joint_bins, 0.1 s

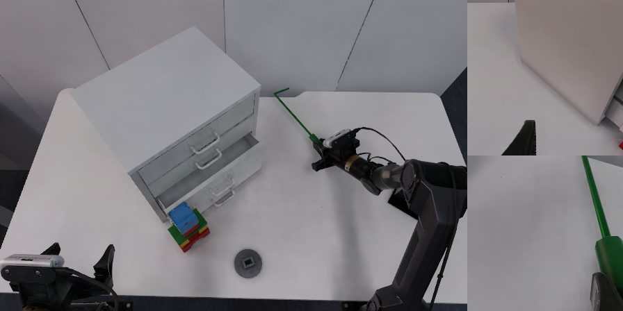R joints -10 129 -56 -49 -47 14, 485 -262 53, 75 45 -48, 51 -86 1, 19. L joints 1 1 -28 -4 62 3, 113 295 293, 86 -4 -51, -4 -100 1, 99. Camera -11 6 892, 48 0 -88, -1 -100 -1

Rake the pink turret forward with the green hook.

128 128 127 127 129 129 0 128 128 128 128 128 128 255
